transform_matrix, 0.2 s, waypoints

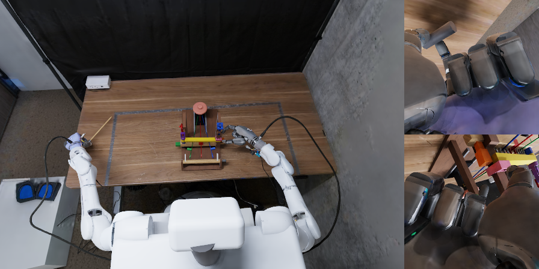R 513 -132 136, 6 76 -64, -100 4 -5, 39, tips -64 -142 237, -60 -189 237, -27 -148 136, -6 -149 133, 15 -156 127. L 564 628 37, 23 -13 -97, 47 88 -1, 11, tips -49 162 225, -50 182 227, -23 156 128, -5 159 123, 14 165 116. Camera -113 17 1304, 48 -2 -87, -4 -100 0
right matrix: 0.014 -0.998 0.060 0.513 -0.645 0.037 0.763 -0.132 -0.764 -0.050 -0.644 0.136; gripper: 0.039; thumb: -0.064 -0.142 0.237; index: -0.060 -0.189 0.237; middle: -0.027 -0.148 0.136; ring: -0.006 -0.149 0.133; little: 0.015 -0.156 0.127
left matrix: -0.851 0.473 0.226 0.564 0.455 0.881 -0.129 0.628 -0.260 -0.007 -0.966 0.037; gripper: 0.011; thumb: -0.049 0.162 0.225; index: -0.050 0.182 0.227; middle: -0.023 0.156 0.128; ring: -0.005 0.159 0.123; little: 0.014 0.165 0.116

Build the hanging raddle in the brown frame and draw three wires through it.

right matrix: 0.014 -0.998 0.060 0.513 -0.646 0.037 0.763 -0.132 -0.763 -0.050 -0.644 0.136; gripper: 0.041; thumb: -0.063 -0.142 0.237; middle: -0.027 -0.148 0.137
left matrix: -0.854 0.469 0.226 0.562 0.452 0.883 -0.128 0.630 -0.260 -0.007 -0.966 0.039; gripper: 0.000; ring: -0.004 0.159 0.124
